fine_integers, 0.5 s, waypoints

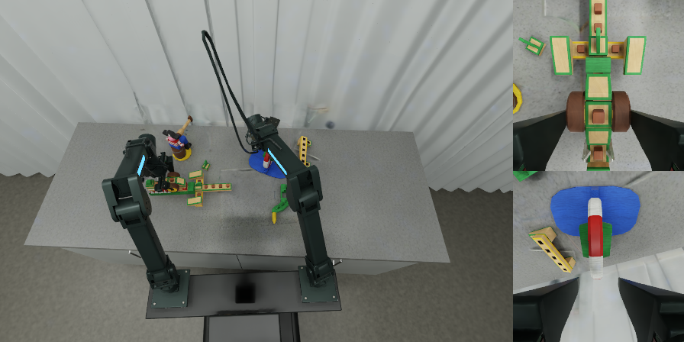R 514 -112 212, 46 -20 -86, 44 90 2, 46. L 386 293 170, -1 -20 -98, -100 -3 2, 71. Camera -93 -45 1137, 46 -1 -89, -3 -100 -1
51396,-11220,21205,6032,25500,-1305,4613,38572,29281,17023,21483,-20745,1947,7149

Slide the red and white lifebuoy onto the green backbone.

51747,-11678,20095,5923,25576,-1583,4618,38396,29607,17866,21104,-20935,2419,5658
